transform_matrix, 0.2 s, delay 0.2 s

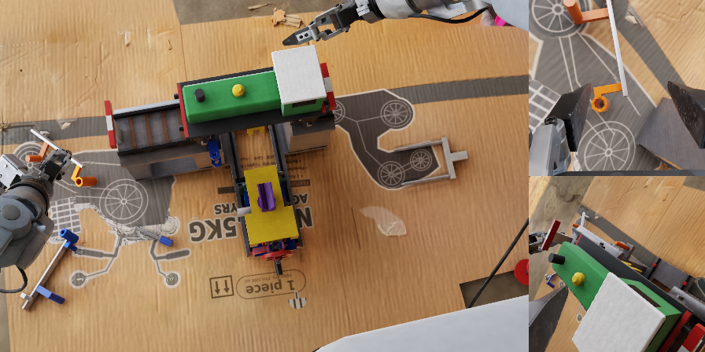R 575 -97 313, 17 72 -67, 51 -64 -57, 100. L 512 363 113, 56 -10 -82, 55 -70 46, 63. Camera 110 65 1206, 26 -6 -96, -22 -98 0
right matrix: 0.841 0.514 0.168 0.575 0.248 -0.643 0.725 -0.097 0.481 -0.568 -0.668 0.313; gripper: 0.100
left matrix: 0.620 0.547 0.563 0.512 0.708 -0.699 -0.102 0.363 0.338 0.462 -0.820 0.113; gripper: 0.063

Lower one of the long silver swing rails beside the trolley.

right matrix: 0.841 0.514 0.170 0.575 0.246 -0.643 0.725 -0.098 0.482 -0.568 -0.667 0.312; gripper: 0.101
left matrix: 0.580 0.615 0.534 0.521 0.763 -0.641 -0.090 0.373 0.287 0.460 -0.840 0.112; gripper: 0.062
